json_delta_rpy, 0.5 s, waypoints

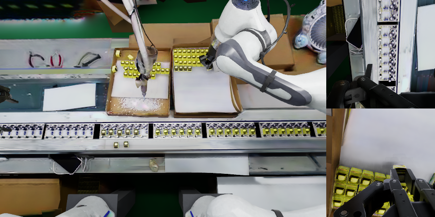R 608 -257 51, 3 2 -100, -28 96 1, 17. L 338 433 201, 0 0 -100, 100 0 0, 88. Camera 191 -54 762, 29 1 -96, 0 -100 -1

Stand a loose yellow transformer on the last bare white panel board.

{"right": {"position": {"x": -154.7, "y": 135.3, "z": 22.5}, "rotation": {"roll": -0.8, "pitch": 1.5, "yaw": -7.7}, "grip": 0.00}, "left": {"position": {"x": 0.1, "y": -0.1, "z": 0.1}, "rotation": {"roll": 0.0, "pitch": 0.0, "yaw": -0.1}}}
